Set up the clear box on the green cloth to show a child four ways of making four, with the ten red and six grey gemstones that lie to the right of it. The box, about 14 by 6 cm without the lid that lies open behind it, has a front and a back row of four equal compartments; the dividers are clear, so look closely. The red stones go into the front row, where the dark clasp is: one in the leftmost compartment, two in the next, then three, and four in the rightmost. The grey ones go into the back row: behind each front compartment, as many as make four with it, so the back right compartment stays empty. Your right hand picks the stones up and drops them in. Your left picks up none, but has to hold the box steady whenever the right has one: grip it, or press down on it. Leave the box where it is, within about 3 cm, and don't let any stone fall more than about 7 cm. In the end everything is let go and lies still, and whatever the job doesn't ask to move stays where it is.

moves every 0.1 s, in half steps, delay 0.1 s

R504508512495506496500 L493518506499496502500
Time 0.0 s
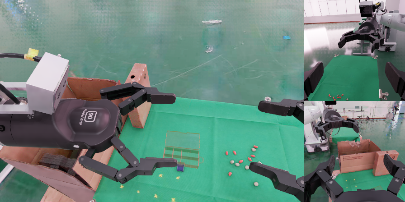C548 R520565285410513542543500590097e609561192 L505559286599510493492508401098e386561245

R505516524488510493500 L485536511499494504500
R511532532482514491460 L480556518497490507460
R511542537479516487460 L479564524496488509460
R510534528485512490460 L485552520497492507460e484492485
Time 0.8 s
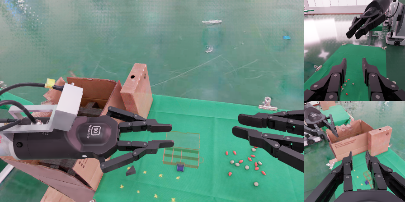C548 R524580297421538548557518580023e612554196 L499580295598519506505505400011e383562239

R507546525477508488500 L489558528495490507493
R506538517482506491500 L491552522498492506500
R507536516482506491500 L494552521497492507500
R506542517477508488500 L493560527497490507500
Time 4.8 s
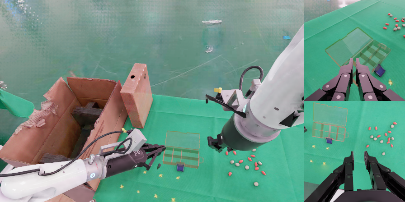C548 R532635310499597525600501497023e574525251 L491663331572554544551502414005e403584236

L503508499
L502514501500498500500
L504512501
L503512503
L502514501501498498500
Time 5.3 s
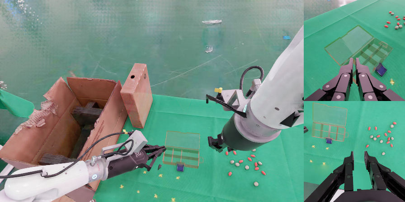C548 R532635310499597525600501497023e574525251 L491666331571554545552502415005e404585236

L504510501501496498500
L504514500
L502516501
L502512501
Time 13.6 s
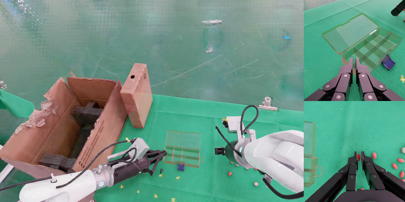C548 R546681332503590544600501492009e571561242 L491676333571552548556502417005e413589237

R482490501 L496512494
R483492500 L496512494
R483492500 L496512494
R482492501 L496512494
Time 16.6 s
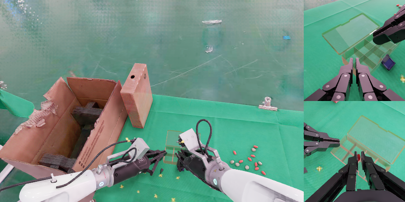C548 R498675328464573558587503550009e575571233 L491676333571552548556502417005e413589237

R449506499509480504493 L496512494
R457512495509484504493 L496512494
R473514498505490504493e486512497 L496512494
R487510501504494501493 L496512494
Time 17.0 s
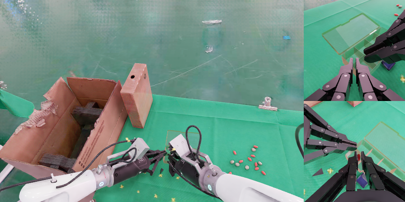C548 R491677328457570558581501559009e573572233 L491676333571552548556502417005e413589237

R495504502 L496512494
R498500499500500500514 L496512494
R499496502500500500512 L496512494
R499490502500500500509 L496512494
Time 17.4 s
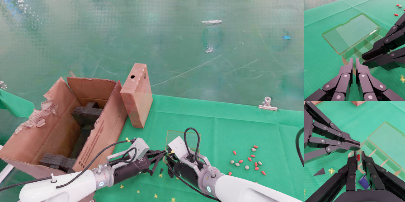C548 R491678328457569558581501559018e572573233 L491676333571552548556502417005e413589237

R501486503 L496512494
R533486503496508500500 L496512494
R566488503490514498500 L496512494
R563494504491514496500 L496512494
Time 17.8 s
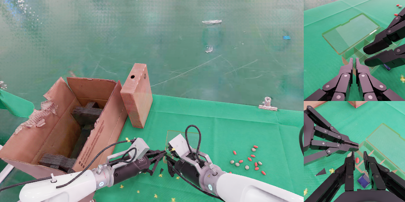C548 R496675328459571557583503556019e575570233 L491676333571552548556502417005e413589237

R559496502491512496500 L496512494
R565500500489514496500 L496512494
R580500504488518493500 L496512494
R546502499491510496500 L496512494
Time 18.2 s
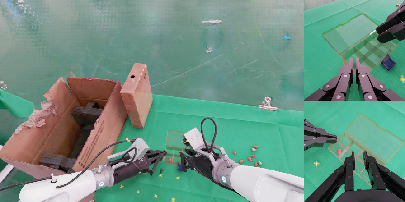C548 R509675328468577555588503547019e580565235 L491676333571552548556502417005e413589237

R546500499493510497500e512494496 L496512494
R563502499491514496500e515492495 L496512494
R579502502486518497500 L496512494
R547500502492510499500 L496512494
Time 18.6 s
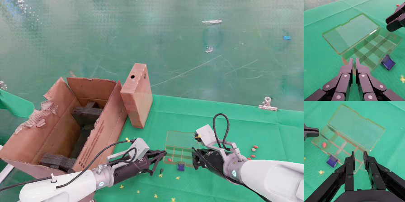C548 R520675328474581552592504539019e582562235 L491676333571552548556502417005e413589237

R547502502493512497500e506492500 L496512494
R564506498489514496500 L496512494
R576502503489518496500 L496512494
R549500502493512497500 L496512494
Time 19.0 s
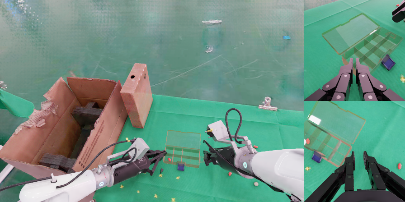C548 R533675328482586549596504529019e583558237 L491676333571552548556502417005e413589237

R546506499493510497500 L496512494
R560506501489514496500 L496512494
R571506501489516496500 L496512494
R543504500492510499500e497498503 L496512494
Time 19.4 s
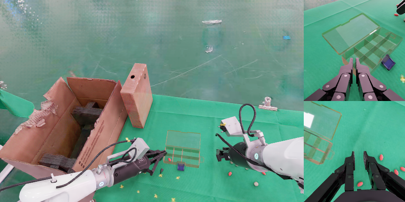C548 R545676328489589544598502521019e583555239 L491676333571552548556502417005e413589237

R532508500494508500500 L496512494
R529510503494510500500 L496512494
R530512501494510498500 L496512494
R523506503496508500500 L496512494
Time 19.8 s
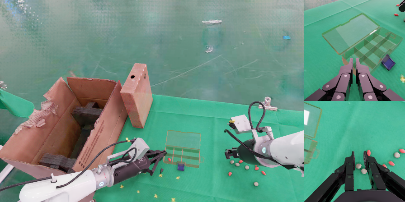C548 R551678328492591541599501516019e582555240 L491676333571552548556502417005e413589237

R516504502496504500500 L496512494
R516502504498506499500 L496512494
R510502502498506499500 L496512494
R514504502 L496512494
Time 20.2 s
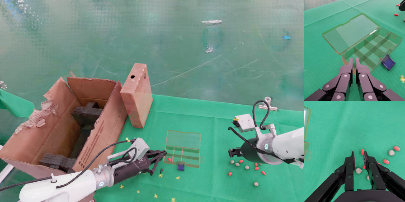C548 R554679329494592539599501512019e580555241 L491676333571552548556502417005e413589237

R514506502496504500500 L496512494
R512504503 L496512494
L496512494
L496512494
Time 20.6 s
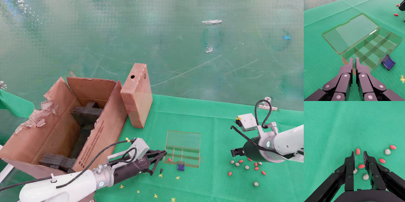C548 R557680329495593538599501511019e578555242 L491676333571552548556502417005e413589237

L496512494
L496512494
L496512494
L496512494
L496512494
L496512494
R500516506 L496512494
R499532513 L496512494
R494530510 L496512494
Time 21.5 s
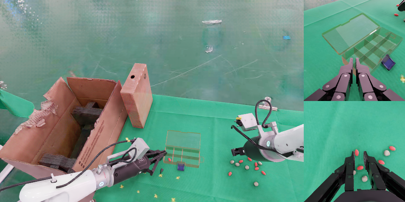C548 R557684330495593537599501511019e575557242 L491676333571552548556502417005e413589237

R492520510 L496512494
R496512509 L496512494
R496510505 L496512494
R497504503500500500481 L496512494
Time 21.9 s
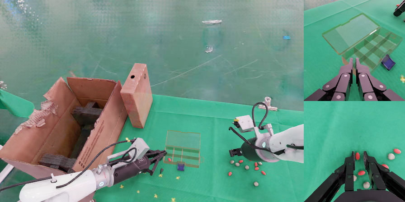C548 R557686331495593537599501511019e571559243 L491676333571552548556502417005e413589237

R497502501500500500481 L496512494
R497500501500500500491 L496512494
R497500501500500500493 L496512494
R497500501500500500493 L496512494
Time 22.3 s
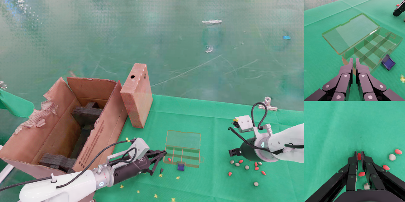C548 R557686332495593537599501511009e570560244 L491676333571552548556502417005e413589237

R497500501500500500493 L496512494
R491482501 L496512494
R483462500 L496512494
R485468500 L496512494
